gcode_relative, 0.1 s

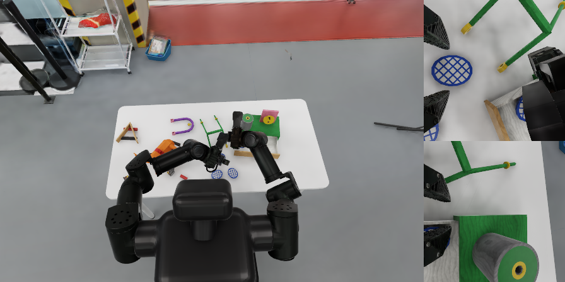R 584 -164 66, 52 -6 -85, -12 -99 0, 38. L 461 -80 29, 36 -19 -91, -48 -88 -1, 61. Camera -96 -15 1280, 47 -2 -88, -3 -100 0

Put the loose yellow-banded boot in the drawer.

T2 G91 G1 X-4.6 Y10.5 Z8.9 A-0.4 B-0.1 C-0.8 S61.9
